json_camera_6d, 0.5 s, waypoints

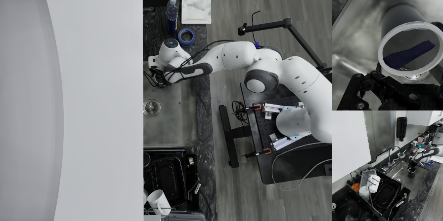R -52 -182 1316, -23 41 88, 72 68 -13, 88. Camera 1205, -1 -18 -98
{"arm": {"position": [-0.052, -0.182, 1.316], "rotation": [0.653, -0.609, 0.451, 0.723, 0.678, -0.131], "gripper": 0.088}}

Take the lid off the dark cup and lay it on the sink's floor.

{"arm": {"position": [-0.052, -0.185, 1.296], "rotation": [0.656, -0.600, 0.458, 0.718, 0.683, -0.133], "gripper": 0.045}}
